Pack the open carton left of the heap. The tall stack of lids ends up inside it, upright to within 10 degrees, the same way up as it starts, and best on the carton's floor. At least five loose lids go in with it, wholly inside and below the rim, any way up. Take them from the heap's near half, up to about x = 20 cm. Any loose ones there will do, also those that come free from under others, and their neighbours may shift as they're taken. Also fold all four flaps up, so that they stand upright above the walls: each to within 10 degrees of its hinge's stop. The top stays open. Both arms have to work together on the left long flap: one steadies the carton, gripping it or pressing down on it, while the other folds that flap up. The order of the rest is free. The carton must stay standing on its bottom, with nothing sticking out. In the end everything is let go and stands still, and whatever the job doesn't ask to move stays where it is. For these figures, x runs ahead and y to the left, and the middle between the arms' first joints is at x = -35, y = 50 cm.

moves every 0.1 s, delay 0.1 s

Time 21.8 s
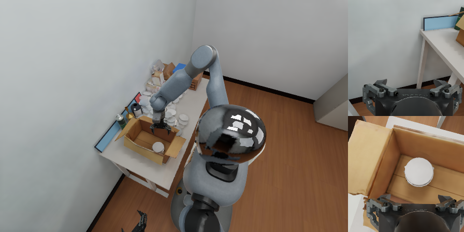C553 R476727377497598479402501518102e537589400 L436741254439557555565497576104e572708207

R511470524494508504500e539490498
R504488510498503502500e516496499
R501497503
hold
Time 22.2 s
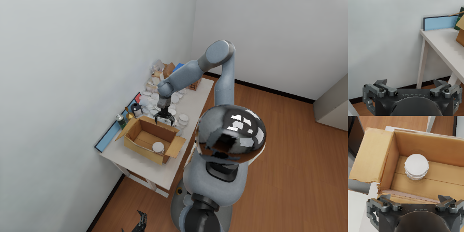C553 R480717385491596472404499527102e552585399 L436741254439557555565497576104e572708207

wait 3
R499501510500502501500e503502503
R500506536500505504500e513509511
R506514568501509508500e526518521
R521524591501513509500e537526528
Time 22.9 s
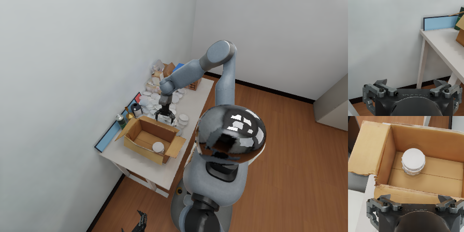C553 R481718395486595473405494531102e556588403 L436741254439557555565497576104e572708207

R542537597500515508500e542534530
R562551590500515505500e543540529
R576561571499512502500e539543525
R576561547497509500500e533542520
